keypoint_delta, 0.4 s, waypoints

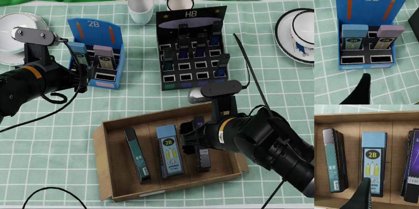R 89 672 227, -25 91 32, 95 18 24, 86. L -185 631 352, 28 74 60, 95 -16 -25, 82. Camera 851, -1 92 39, 100 1 0

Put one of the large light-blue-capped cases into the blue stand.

R429520509516516463509510461 L503498501499499499508500498
